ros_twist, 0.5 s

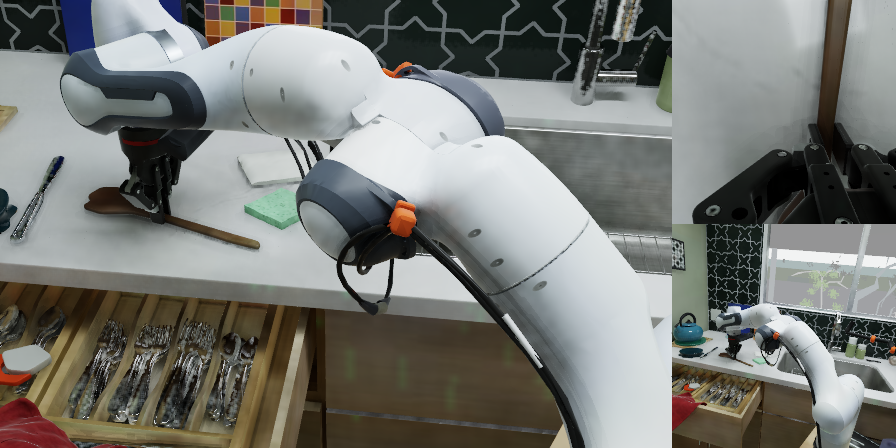R 753 -131 263, -2 -1 -100, -19 98 0, 15. Camera -19 553 1002, 44 -66 -61, -83 -56 0

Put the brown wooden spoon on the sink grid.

twist: {linear: {x: 0.000, y: 0.001, z: 0.055}, angular: {x: 0.00, y: 0.00, z: 0.00}}
gripper: {position: 0.000}
